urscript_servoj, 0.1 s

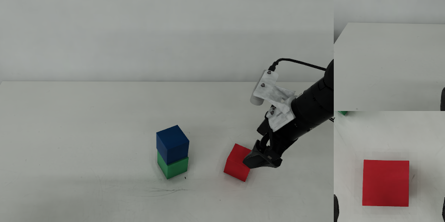R joints 8 103 -69 29 48 -70, 370 -164 90, 20 35 -91, 86 -51 -1, 88. L joints 3 0 1 -2 18 0, 178 310 154, 96 8 -26, 8 -100 -1, 89. Camera 14 30 525, 72 -2 -69, -1 -100 2
servoj([0.1391, 1.8056, -1.1978, 0.5148, 0.8370, -1.2177]) # right
rq_move(1) # right
servoj([0.0478, 0.0056, 0.0212, -0.0408, 0.3162, 0.0008]) # left
rq_move(0) # left

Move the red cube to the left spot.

servoj([0.1544, 1.8434, -1.1655, 0.5455, 0.7802, -1.2496]) # right
